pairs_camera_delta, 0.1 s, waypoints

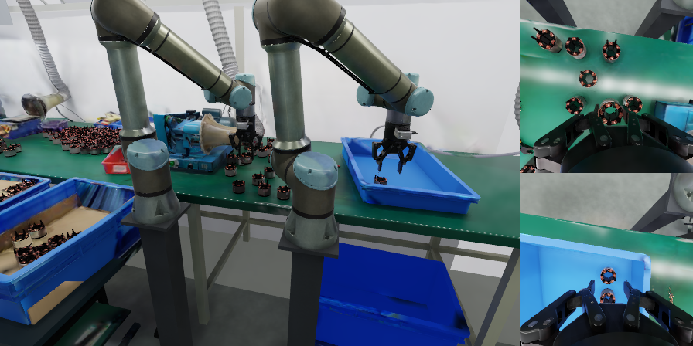R 456 -13 1058, 0 92 39, -99 -5 11, 63. L -56 -70 1241, -1 92 39, -99 -6 12, 49. Camera 519, 0 -92 -40

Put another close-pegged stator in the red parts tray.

R: position x=-7 y=-1 z=+2 rotation rx=+0.0 ry=+0.0 rz=+0.0 grip=-1 | L: position x=-82 y=+5 z=-27 rotation rx=+0.0 ry=+4.3 rz=+1.9 grip=-13
